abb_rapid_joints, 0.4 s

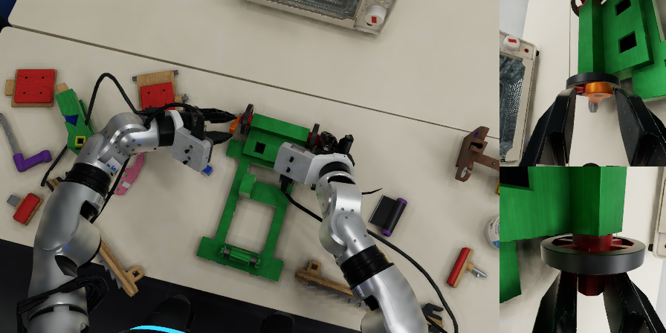R joints -61 -40 54 13 -9 31 24, 424 -106 24, 73 21 -65, 67 -6 74, 16. L joints -67 40 -50 58 -5 -45 -36, 399 56 57, 41 -80 -44, -67 6 -74, 30. Camera 143 -40 808, 25 6 -97, 23 -97 0
T_ROB_R: MoveAbsJ [-60.7,-39.7,54.1,13.2,-9.1,31.0,24.1], vmax, fine, tool0;
T_ROB_R: g_MoveTo 15.7;
T_ROB_L: MoveAbsJ [-66.7,39.7,-49.5,57.9,-5.1,-45.3,-36.3], vmax, fine, tool0;
T_ROB_L: g_MoveTo 30.0;

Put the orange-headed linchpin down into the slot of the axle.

T_ROB_R: g_MoveTo 0.0;
T_ROB_L: MoveAbsJ [-64.2,45.2,-48.7,50.1,-7.3,-43.1,-38.0], vmax, fine, tool0;
T_ROB_L: g_MoveTo 30.8;
